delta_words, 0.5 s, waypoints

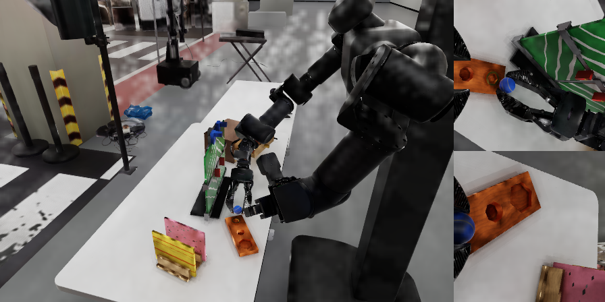R 38 743 860, -14 67 -72, -98 1 20, 30. L 81 619 719, -31 70 64, 90 0 43, 29. Camera 797, 0 50 87, 100 0 0

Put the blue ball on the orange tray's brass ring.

R left 6 down 10 near 15 tipaway 0 close 30 L right 0 tipaway 0 open 1
